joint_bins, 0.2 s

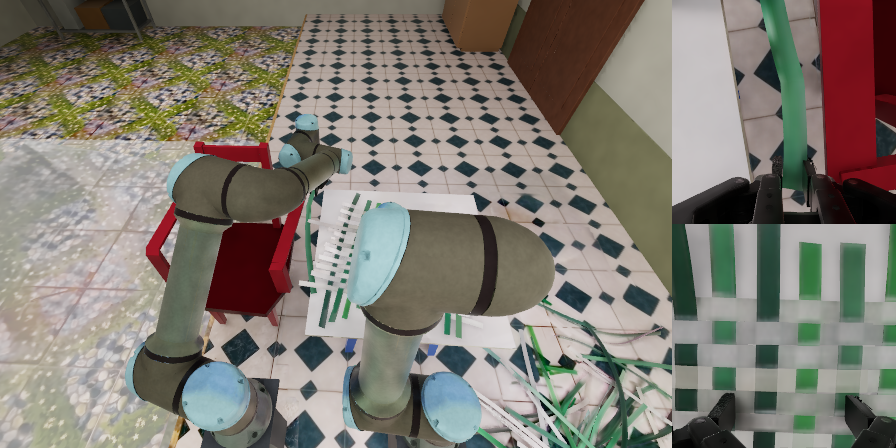R joints 85 -80 136 -146 -91 7, 399 -132 4, 0 0 -100, 20 98 0, 87. L joints 72 -42 67 -115 -91 -7, 773 117 22, -1 0 -100, 19 98 0, 18. Camera -127 -23 908, 64 4 -77, 4 -100 -1

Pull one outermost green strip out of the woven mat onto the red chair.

128 128 128 128 128 128 254 131 129 124 131 128 131 1
